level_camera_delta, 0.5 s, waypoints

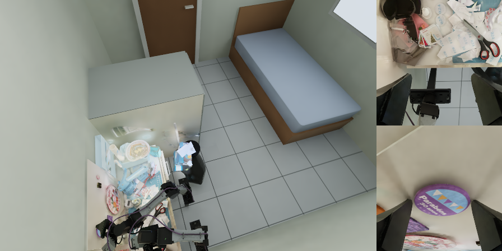R -516 1255 35, -94 21 -27, -31 -85 42, 86. L -204 1265 -11, -46 87 -14, -26 2 96, 87. Camera 1583, 0 85 52, 100 0 0

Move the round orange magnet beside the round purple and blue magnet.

R518493505500501500501 L500500500
